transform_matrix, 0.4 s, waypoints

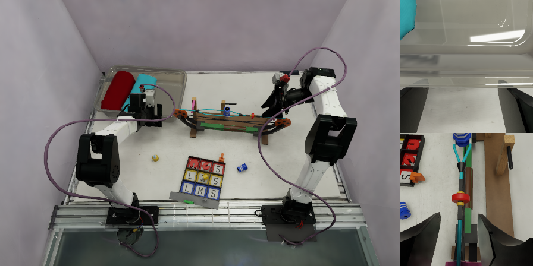R 363 -221 210, 8 92 -39, 99 -13 -10, 43. L 412 265 69, 67 -8 -74, -12 -99 0, 79. Camera -172 23 944, 51 2 -86, 0 -100 -2
right matrix: 0.137 0.987 0.080 0.363 0.377 -0.127 0.917 -0.221 0.916 -0.095 -0.390 0.210; gripper: 0.043
left matrix: 0.735 -0.121 0.667 0.412 -0.088 -0.993 -0.083 0.265 0.673 0.002 -0.740 0.069; gripper: 0.079

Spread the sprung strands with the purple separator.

right matrix: 0.135 0.988 0.080 0.363 0.377 -0.126 0.917 -0.221 0.916 -0.094 -0.390 0.210; gripper: 0.044
left matrix: 0.717 -0.075 0.693 0.439 -0.050 -0.997 -0.056 0.260 0.695 0.005 -0.719 0.080; gripper: 0.080
